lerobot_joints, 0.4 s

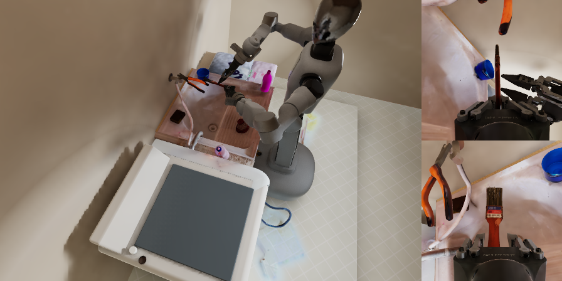R joints 15 61 -50 113 151 10 77, 497 42 191, 50 28 -82, -20 -89 -42, 43. L joints 135 22 -62 -125 -153 -13 13, 465 58 177, 62 -72 -32, -4 -43 90, 9. Camera 185 1154 1261, 18 -52 -84, -95 -32 0
{"right_j1.pos": 15.1, "right_j2.pos": 61.0, "right_j3.pos": -50.4, "right_j4.pos": 113.0, "right_j5.pos": 150.7, "right_j6.pos": 9.7, "right_j7.pos": 76.5, "right_grip.pos": 42, "left_j1.pos": 135.0, "left_j2.pos": 22.3, "left_j3.pos": -62.0, "left_j4.pos": -124.9, "left_j5.pos": -153.2, "left_j6.pos": -13.0, "left_j7.pos": 12.8, "left_grip.pos": 9}

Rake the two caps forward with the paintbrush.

{"right_j1.pos": 20.0, "right_j2.pos": 45.9, "right_j3.pos": -46.5, "right_j4.pos": 127.7, "right_j5.pos": 152.8, "right_j6.pos": 2.2, "right_j7.pos": 77.3, "right_grip.pos": 43, "left_j1.pos": 133.6, "left_j2.pos": 17.7, "left_j3.pos": -64.4, "left_j4.pos": -127.4, "left_j5.pos": -149.1, "left_j6.pos": -12.1, "left_j7.pos": 8.1, "left_grip.pos": 0}
